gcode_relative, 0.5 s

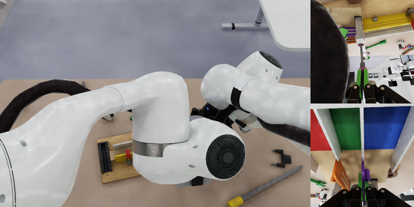R 460 -60 55, -10 49 -86, -98 -21 0, 4. L 433 -17 178, 67 14 -73, -21 98 0, 6. Camera -13 47 836, 62 -1 -79, -2 -100 0

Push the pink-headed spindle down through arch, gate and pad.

T1 G91 G1 X-0.3 Y0.1 Z-0.2 A0.0 B0.0 C0.0 S0.3
T2 G91 G1 X-0.1 Y0.3 Z-7.0 A0.0 B0.0 C0.0 S0.1
